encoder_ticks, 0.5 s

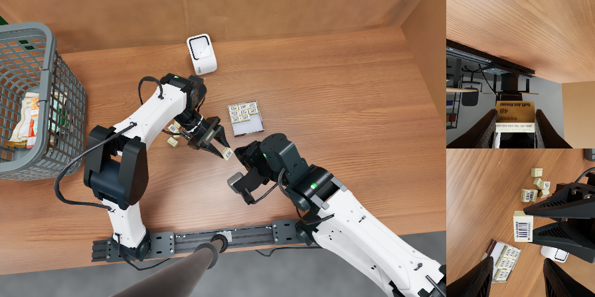R joints 36 50 35 -31 -8 -96, 211 -71 172, 51 52 -68, 48 48 73, 41. L joints -27 118 90 -79 51 -71, 239 -22 147, -52 -61 -60, 77 -64 -1, 31. Camera 20 -10 824, 32 -2 -95, -9 -100 -1
2460,2612,2443,1696,1960,952,41,1744,3387,3074,1146,2630,1241,31

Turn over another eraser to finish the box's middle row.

2465,2605,2412,1744,1925,923,42,1745,3394,3081,1136,2650,1250,24
